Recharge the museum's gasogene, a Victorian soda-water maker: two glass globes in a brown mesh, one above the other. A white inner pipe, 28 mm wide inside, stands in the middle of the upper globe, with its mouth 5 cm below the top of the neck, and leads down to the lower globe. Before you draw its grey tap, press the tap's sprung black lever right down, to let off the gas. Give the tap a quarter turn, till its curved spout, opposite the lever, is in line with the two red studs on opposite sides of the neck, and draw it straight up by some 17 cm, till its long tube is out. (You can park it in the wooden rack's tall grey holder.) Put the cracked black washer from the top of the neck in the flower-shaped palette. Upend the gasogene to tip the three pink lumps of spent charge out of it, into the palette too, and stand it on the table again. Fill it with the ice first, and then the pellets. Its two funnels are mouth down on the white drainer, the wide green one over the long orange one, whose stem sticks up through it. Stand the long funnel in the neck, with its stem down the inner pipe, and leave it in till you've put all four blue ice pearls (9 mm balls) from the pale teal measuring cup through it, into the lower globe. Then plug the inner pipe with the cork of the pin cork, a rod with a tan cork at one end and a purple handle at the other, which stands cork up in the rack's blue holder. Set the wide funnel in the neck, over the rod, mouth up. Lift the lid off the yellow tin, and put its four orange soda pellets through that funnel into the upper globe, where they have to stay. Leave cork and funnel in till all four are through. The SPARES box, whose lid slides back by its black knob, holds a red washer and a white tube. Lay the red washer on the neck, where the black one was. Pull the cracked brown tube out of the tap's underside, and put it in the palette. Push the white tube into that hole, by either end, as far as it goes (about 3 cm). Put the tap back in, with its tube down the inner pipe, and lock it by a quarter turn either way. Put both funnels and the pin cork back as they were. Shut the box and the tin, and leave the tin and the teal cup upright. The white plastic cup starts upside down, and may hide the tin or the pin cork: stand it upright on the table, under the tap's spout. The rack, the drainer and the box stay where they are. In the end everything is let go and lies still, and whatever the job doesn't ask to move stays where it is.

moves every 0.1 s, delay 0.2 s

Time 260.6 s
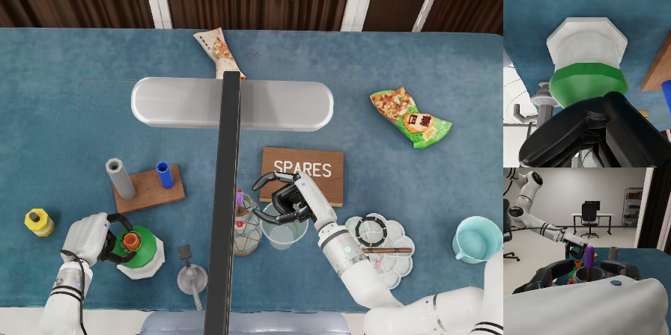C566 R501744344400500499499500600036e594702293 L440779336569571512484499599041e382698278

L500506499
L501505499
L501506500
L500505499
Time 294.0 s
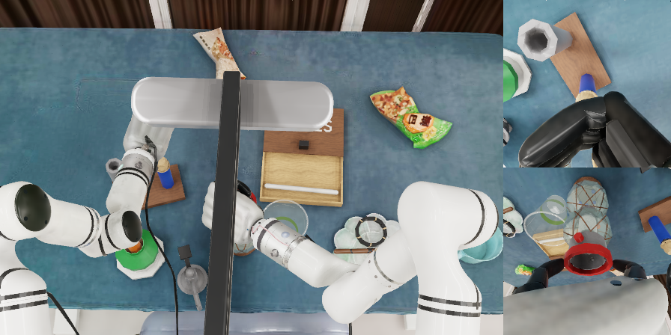C566 R493751345515587548405500531067e559664308 L452763376503600501524498597041e426664309

R500502500
R501502499
R501502499
R501502499
R500500500
hold
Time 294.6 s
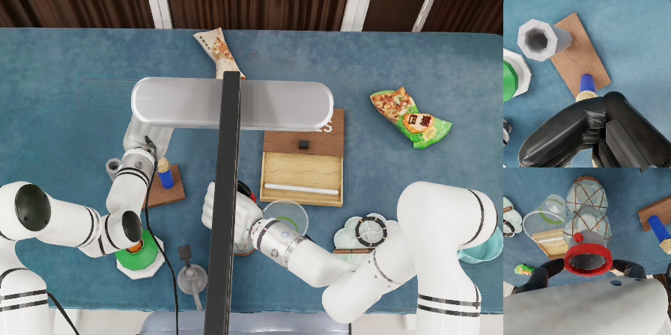C566 R493751345515586548405500531067e559664308 L452763376503600501524498597041e426664309

hold
hold
hold
R500500500500500500521 L504497494502506496500
R500500500500500500521 L509494487504511493500
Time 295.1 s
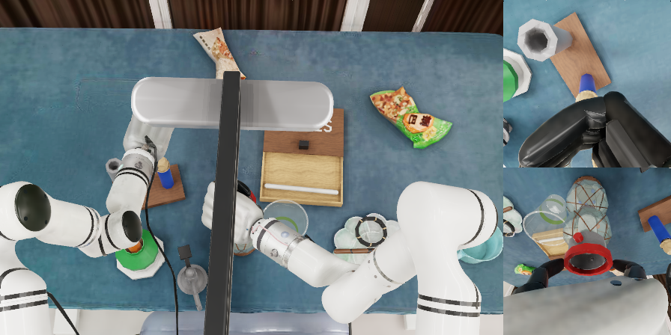C566 R493751345515587548405500530067e559664308 L452763376503600501524498597041e425665309

R497487493500500500511 L506494482504513493500
R494473487501500501505 L507495482504513492500
R493478491 L502498490502507496500
R503492507497506504500 L501501487502508497500
